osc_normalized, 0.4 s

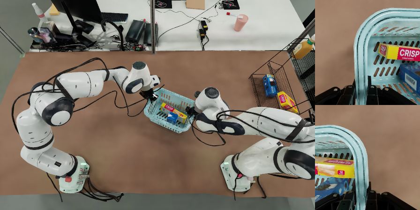R 285 -247 161, 4 10 -99, -46 -88 -11, 19. L 408 28 157, -9 -14 -99, -42 -89 17, 19. Camera -157 -12 1258, 44 -1 -90, -1 -100 0

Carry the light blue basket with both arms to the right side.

[0.002, 0.001, -0.031, 0.000, 0.000, 0.000, -0.24, 0.002, -0.003, -0.032, -0.005, 0.002, -0.008, -0.26]
